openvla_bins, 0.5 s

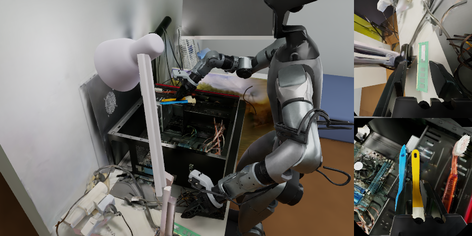R 2 -88 1021, -63 70 34, -17 -55 82, 12. L 29 275 682, -76 57 33, 39 -2 92, 37. Camera 679, 0 -82 -57

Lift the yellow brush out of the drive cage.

128 128 128 127 127 128 0 126 105 124 149 130 134 118
